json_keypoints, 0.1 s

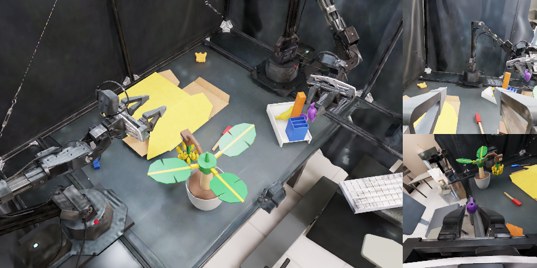R -280 -193 215, -3 95 -30, 96 -7 -29, 26. L 12 176 305, 4 -100 1, -99 -3 10, 63. Camera -510 512 918, 45 -44 -78, -71 -71 0
{"right": {"points": [-277.2, -307.8, 250.9, -302.0, -191.9, 221.4, -258.4, -194.9, 208.2]}, "left": {"points": [8.0, 296.2, 303.0, -28.8, 174.9, 308.5, 53.4, 177.7, 300.6]}}

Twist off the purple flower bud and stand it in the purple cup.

{"right": {"points": [-270.8, -336.6, 231.8, -297.6, -222.4, 200.3, -260.5, -222.4, 191.8]}, "left": {"points": [8.0, 296.2, 303.0, -28.8, 174.9, 308.7, 53.4, 177.7, 300.7]}}
